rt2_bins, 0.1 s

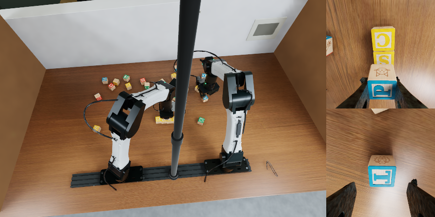R 403 -231 53, 0 0 -100, 32 -95 0, 52. L 282 11 67, 2 -1 -100, -100 2 -2, 29. Camera -172 47 920, 51 -2 -86, -8 -100 -2

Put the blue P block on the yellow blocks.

0 128 128 128 128 128 128 123 128 128 128 128 128 128 224
